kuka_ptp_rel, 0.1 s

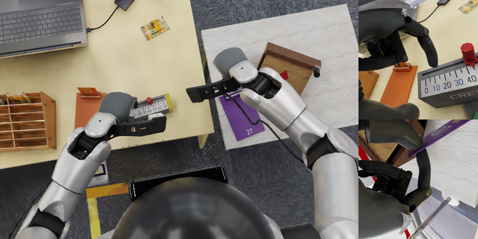R joints -40 -25 48 -81 41 44 24, 438 -225 114, -9 -23 -97, 96 25 -15, 0, tips 49 122 88, 41 127 115, 16 103 60, 2 115 66, -20 114 63. L joints -26 6 -41 -84 -54 -40 19, 375 67 116, -15 -2 -99, -92 37 13, 50, tips 57 -98 113, 46 -163 113, 21 -111 51, 1 -118 56, -19 -119 55. Camera 153 -28 1260, 16 -3 -99, -19 -98 0

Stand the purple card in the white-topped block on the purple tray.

R: PTP_REL {A1 1.22, A2 0.09, A3 1.67, A4 -2.35, A5 2.84, A6 1.36, A7 4.83}
L: PTP_REL {A1 -0.01, A2 0.09, A3 -0.08, A4 0.01, A5 0.04, A6 0.05, A7 -0.03}
L: GRIP(49.1)
